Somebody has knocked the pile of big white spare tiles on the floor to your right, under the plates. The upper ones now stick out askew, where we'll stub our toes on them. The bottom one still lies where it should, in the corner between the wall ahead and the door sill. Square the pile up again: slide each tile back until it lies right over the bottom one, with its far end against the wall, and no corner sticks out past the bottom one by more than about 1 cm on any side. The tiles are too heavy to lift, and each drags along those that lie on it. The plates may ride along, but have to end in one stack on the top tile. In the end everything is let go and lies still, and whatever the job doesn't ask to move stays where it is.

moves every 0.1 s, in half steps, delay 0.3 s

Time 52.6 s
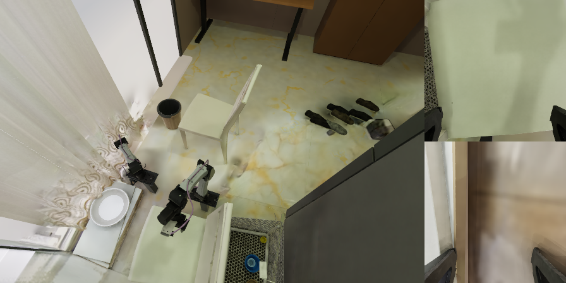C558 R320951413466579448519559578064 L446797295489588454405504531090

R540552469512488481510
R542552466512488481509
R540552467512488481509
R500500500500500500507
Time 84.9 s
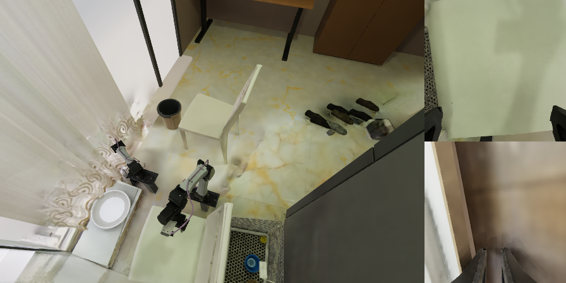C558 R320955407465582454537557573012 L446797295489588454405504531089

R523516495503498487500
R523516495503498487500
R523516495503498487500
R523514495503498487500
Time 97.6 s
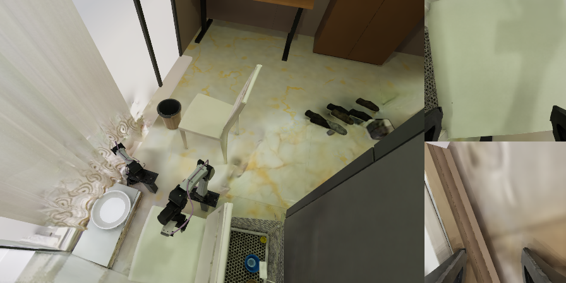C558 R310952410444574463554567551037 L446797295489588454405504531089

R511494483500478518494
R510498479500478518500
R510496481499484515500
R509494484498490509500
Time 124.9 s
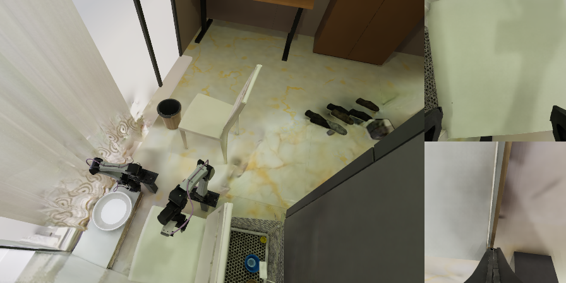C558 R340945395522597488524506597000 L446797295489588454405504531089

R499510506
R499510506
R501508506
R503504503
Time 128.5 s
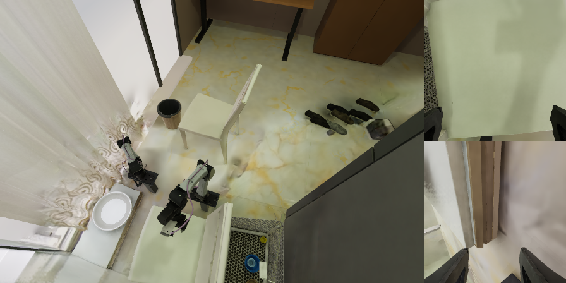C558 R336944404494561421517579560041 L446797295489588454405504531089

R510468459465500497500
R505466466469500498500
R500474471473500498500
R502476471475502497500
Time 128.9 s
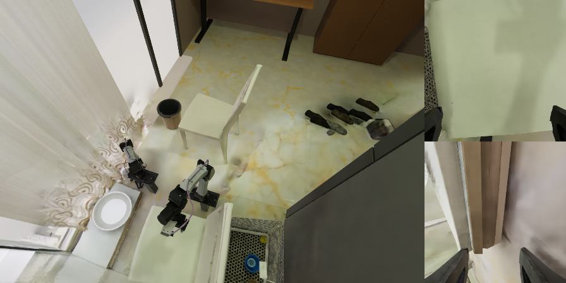C558 R337948400495551414512586550041 L446797295489588454405504531089

R504476471474502495500
R504476471474500495500
R502474473477500497500
R501468475479500496500
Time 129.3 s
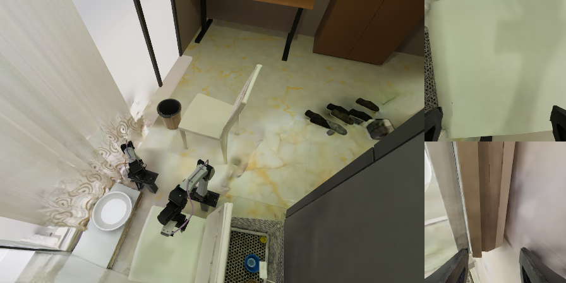C558 R337950399495547412511588547041 L446797295489588454405504531089

R502470479483502496500
R502472479483502496500
R502474479485502495500
R504474479485502495500
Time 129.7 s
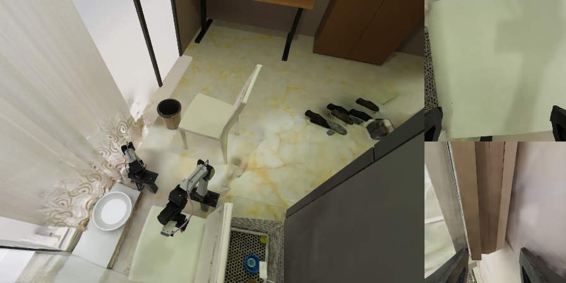C558 R337950398496544410510590543041 L446797295489588454405504531089

R506478478487502495500
R506480482489502496500
R506486489493500495500
R505490493
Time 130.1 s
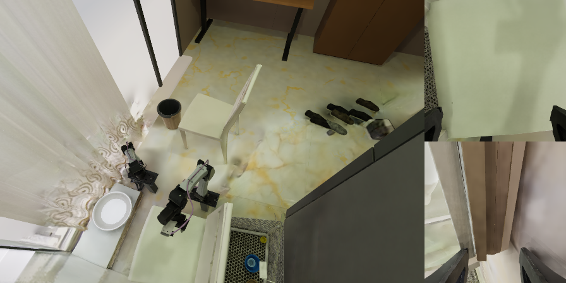C558 R337949397495541409511591540041 L446797295489588454405504531089

R503494495
hold
R499500504
R497502507
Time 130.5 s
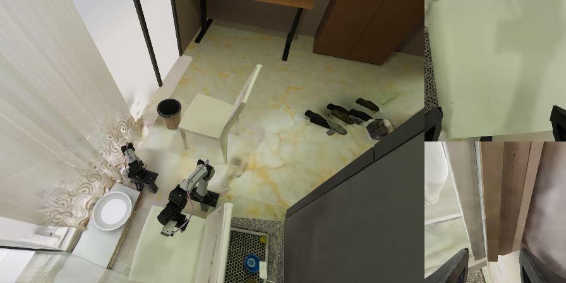C558 R338947395496538407512592537041 L446797295489588454405504531089

R495502507
R495502507
R495502507
R495502507
R495502507
R497502507
R494502499
R492500493
R492500490
R489502496
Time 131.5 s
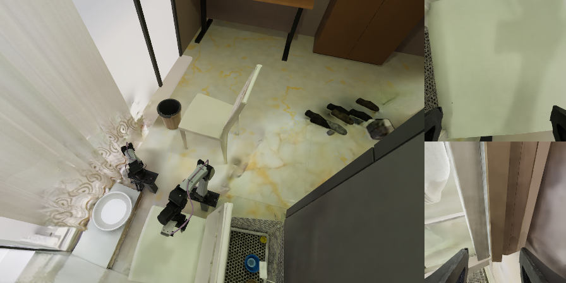C558 R338947394496537407513592536041 L446797295489588454405504531089

R484506499505504505500
R482508500506504507500
R484506499506504507500
R484506499506504507494
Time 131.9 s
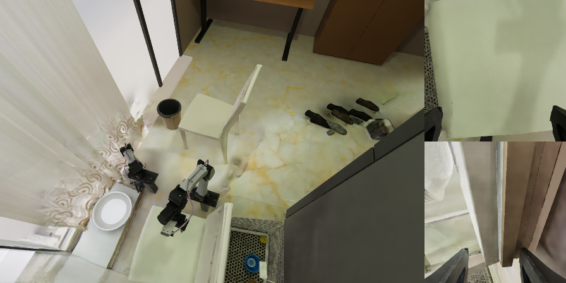C558 R339946391498535406515593535041 L446797295489588454405504531089

R485506497504504507494
R485504497503506505460
R485500497501508506463
R486500493499510506473
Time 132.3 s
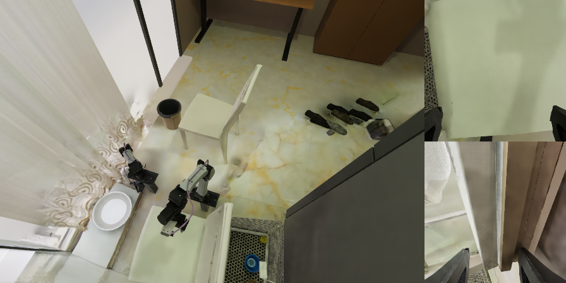C558 R338946391500537407514592537037 L446797295489588454405504531089

R486502491499510506474
R486502491499510506474
R486502493499510506474
R486502491499510506490
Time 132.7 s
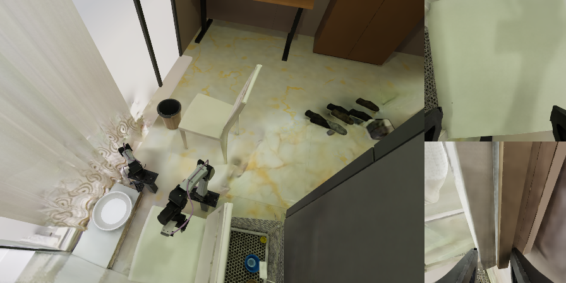C558 R338946392501538408514591538026 L446797295489588454405504531089

R486502491499510506490
R486502491499510506490
R486502491499510506490
R486502491499510506490
R486502493499510506490
R486502491499510506490
R486502491499510506490
R486502491499510506490
R486502491499510506490
R486502491499510506490
R486502491499510506490
R486502491499510506490
R477504515502508510490
R468506540506508511490
R453508557512510516490
R441506570514512519490
R432506584517512523490
R419506599522514526490
R413506611524516527490
R405506619527516529490
R407506618527516529490
R408506616527516529490
R411506611527518529490
R409506618529518529490
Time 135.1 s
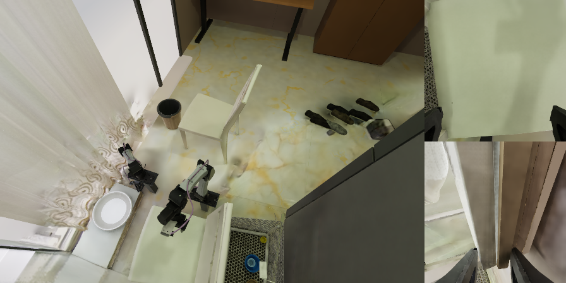C558 R337946393501538408513592538026 L446797295489588454405504531089

R409506618529518529490
R409506618527518529490
R409506618527518529490
R409506618529518529490
R410506615529518529490
R412506613529518529490
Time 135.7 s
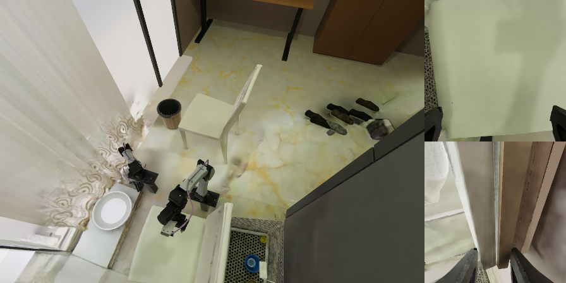C558 R337946393501538408513592538026 L446797295489588454405504531089

R412506613529518529490
R412506613529518529490
R412506613529518529490
R412506613529518529490
R412506613529518529490
R412506613529518529490
R412506613529518529490
R500500500500500500490
hold
R497500505
R492504510
R476504532508504507490
R460506552513506512490
R447506569517508515490
R435506586520510518490
R428504593523512520490
R418502606525512523490
R416502612528512525490
R413502617528514525490
R413502617528514525490
R412502615528514525490
R413502617528514525490
R413502617528514525490
R413502617528514525490
R412502615528514525490
R412502615528514525490
R413502617528514525490
R413502617528514525490
R412502615528514525490
R412502615528514525490
R412502615528514525490
R413502617528514525490
R500500500500500500490
hold
R497500505
R492502510
R485504534509500504490
R475506556516498507490
R469506574520496508490
R463508592524494509490
R460504611527494511490
R456502630529494510490
R456502630529494510490
R457502624529494510490
R465502593522498509490
R471502574518498506490
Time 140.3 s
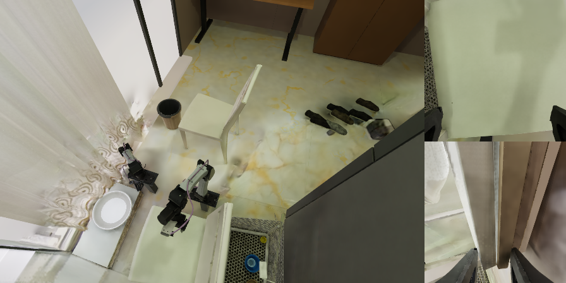C558 R336946395501538408513592538026 L446797295489588454405504531089

R475502563514500507490
R478502552511500506490
R481502543509500504490
R483502536507502505490
R486502530507502503490
R487500525
R490500521504502501490
R491502516502502502490
R492504512
R492502512
R492502512
R492504512
R493504514
R493504514
R492504512
R494502511
R494500510
R496500509
R495500507
R495500507
R495500507
R496500509
R495500507
R495500507
R495500507
R495500507
R488502531507498503490
R483504555513496505490
R479504572519494504490
R475504591524492505490
R473502610526490507490
R471502631530490508490
R471502629530490506490
R469502621528490506490
R500500500500500500490
R500500500500500500490
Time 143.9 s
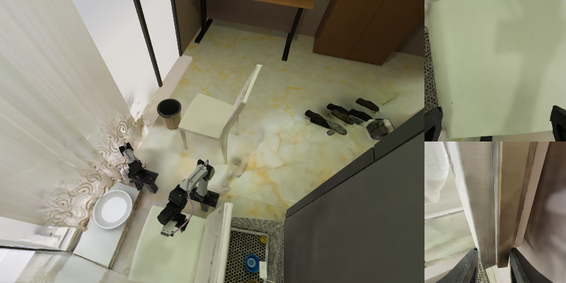C558 R337946397501538408512592538026 L446797295489588454405504531089

hold
R499502506
R499502504502500500515
R499502504502500500515
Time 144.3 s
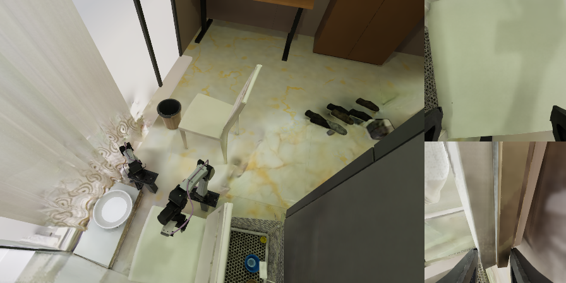C558 R337946397502538408512592538026 L446797295489588454405504531089

R499502504502500500513
R503498497
R508498490
R508498490
R509494512
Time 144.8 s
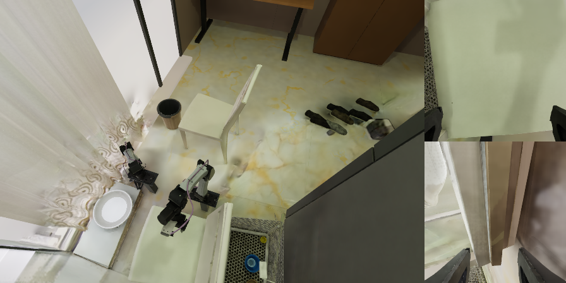C558 R336947399500540408512591540039 L446797295489588454405504531089

R510492537
R500492547504506501500
R490490547511512504500
R476490530517520504469
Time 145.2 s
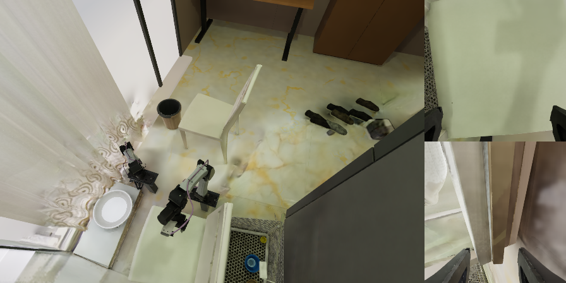C558 R337947401500540409514591540039 L446797295489588454405504531089

R465500520524528505469
R453516518532536505485
R443526522537542508500
R437532530539546510500
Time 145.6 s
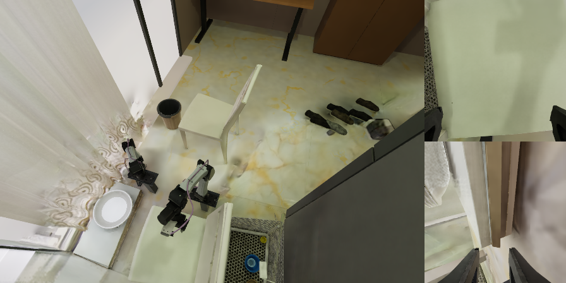C558 R335943405493545411517589543007 L446797295489588454405504531089

R430534537541546512500
R425534543544546513500
R423532543544546515500
R422530545545548517500
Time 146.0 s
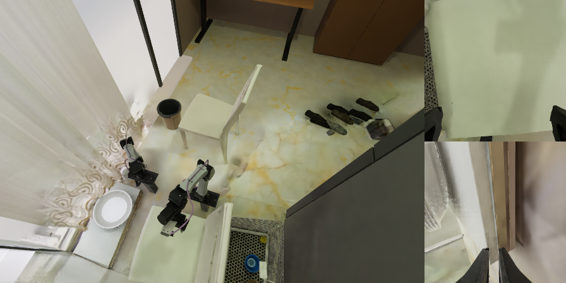C558 R331944404478556420528582550007 L446797295489588454405504531089

R419528550545548517500
R419526552545548519500
R418520557543544521500
R425514559538538523500
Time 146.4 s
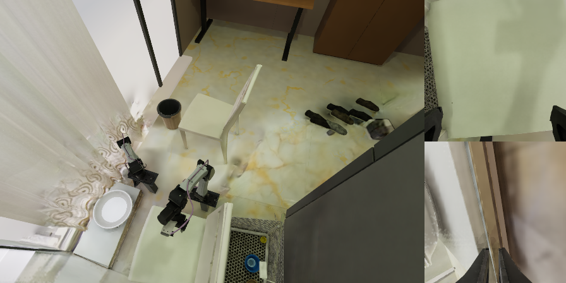C558 R325946404465569437539572557007 L446797295489588454405504531089

R437516548527526521500
R454518532518518517500
R470520515511510514500
R478522505508506510500
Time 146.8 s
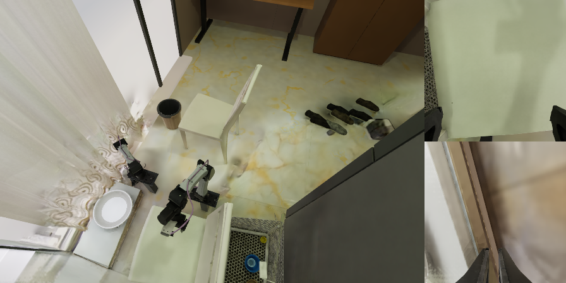C558 R317948409453576456547564561007 L446797295489588454405504531089

R478522505508504510500
R480518504508502510500
R483512506508502510500
R485508507508500510500
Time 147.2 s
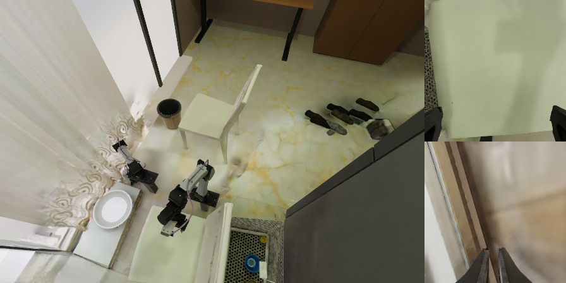C558 R315951410450576459549564560007 L446797295489588454405504531089

R485506507508500510500
R487506507508498509500
R489506504508498509500
R491504506506500507500
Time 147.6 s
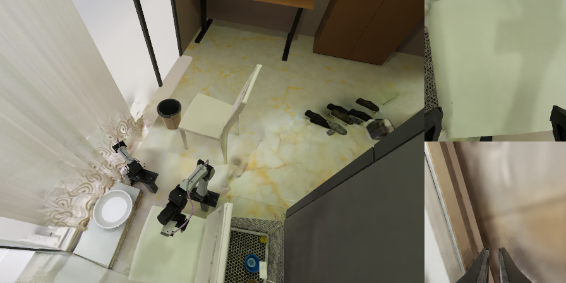C558 R314952410449576460549564559007 L446797295489588454405504531089

R491502506506500507500
R493500506503500505500
R493500506
hold
